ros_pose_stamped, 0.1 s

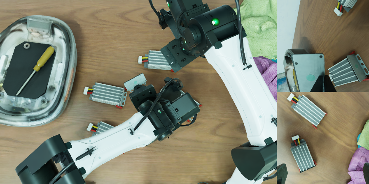R 378 -108 259, 35 -6 -93, 52 -82 25, 89. L 305 20 152, 77 29 -57, -46 -37 -81, 2. Camera 30 27 906, 33 -1 -94, 0 -100 1
right_pose: {position: {x: 0.3779, y: -0.1081, z: 0.2590}, orientation: {x: 0.940, y: 0.289, z: 0.163, w: 0.083}}
right_gripper: {position: 0.0886}
left_pose: {position: {x: 0.3053, y: 0.0198, z: 0.1520}, orientation: {x: -0.773, y: 0.433, z: -0.297, w: 0.355}}
left_gripper: {position: 0.0018}

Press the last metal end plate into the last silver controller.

right_pose: {position: {x: 0.3672, y: -0.0867, z: 0.2544}, orientation: {x: 0.945, y: 0.245, z: 0.171, w: 0.132}}
right_gripper: {position: 0.0896}
left_pose: {position: {x: 0.2949, y: -0.0034, z: 0.1362}, orientation: {x: -0.758, y: 0.390, z: -0.371, w: 0.369}}
left_gripper: {position: 0.0004}
